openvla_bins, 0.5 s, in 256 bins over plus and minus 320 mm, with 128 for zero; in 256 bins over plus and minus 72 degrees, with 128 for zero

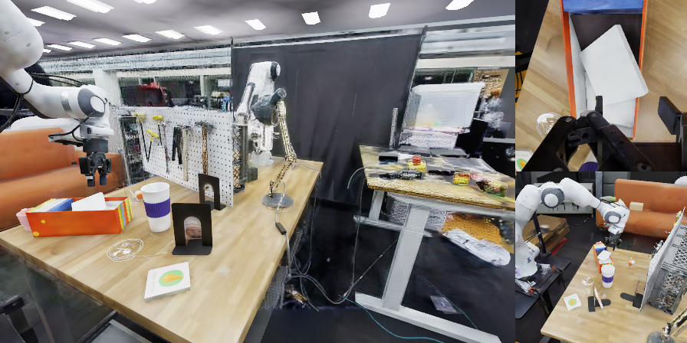R -587 46 771, 1 100 3, -10 -3 99, 63. Camera 444, 3 -95 -31

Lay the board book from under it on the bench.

128 138 128 128 128 128 183
